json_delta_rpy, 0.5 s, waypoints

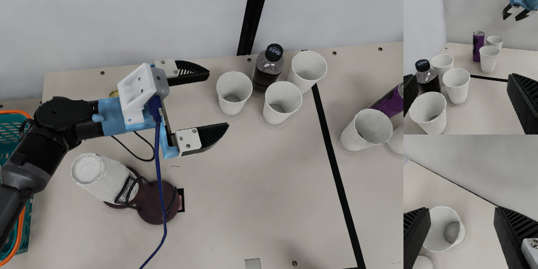R 265 -608 214, 48 -52 -70, -83 -53 -17, 69. L 375 -78 277, 16 -96 -23, -99 -17 1, 95. Camera 166 -40 720, 32 -3 -95, -11 -99 -1

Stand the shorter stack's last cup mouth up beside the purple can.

{"done": true}
